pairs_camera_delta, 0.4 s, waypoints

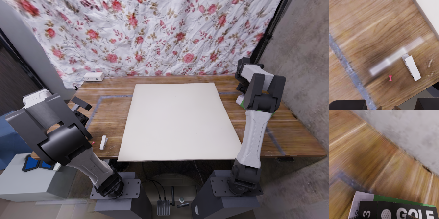R 532 -95 826, 77 27 57, 49 32 -81, 74. L -404 128 628, 16 45 88, 86 38 -35, 21. Camera 634, -2 -69 -72

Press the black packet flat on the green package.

R: position x=+2 y=+3 z=+6 rotation rx=+1.5 ry=+0.2 rz=-0.1 grip=-6 | L: position x=+0 y=+0 z=+0 rotation rx=-0.3 ry=+0.3 rz=+0.0 grip=+1
